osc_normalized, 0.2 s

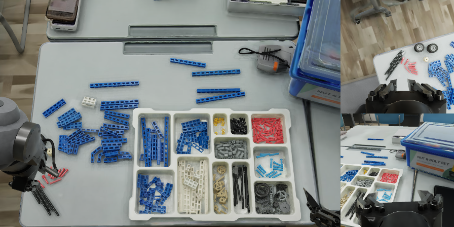R 302 -317 138, 79 22 -56, 26 -97 -2, 88. L 320 271 130, 2 6 -100, 97 -26 0, 23. Camera 111 2 997, 38 0 -93, 0 -100 0

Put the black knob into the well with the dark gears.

[0.000, 0.000, 0.000, 0.000, 0.000, 0.000, -1.00, 0.002, 0.031, 0.004, 0.005, -0.002, -0.001, 0.48]
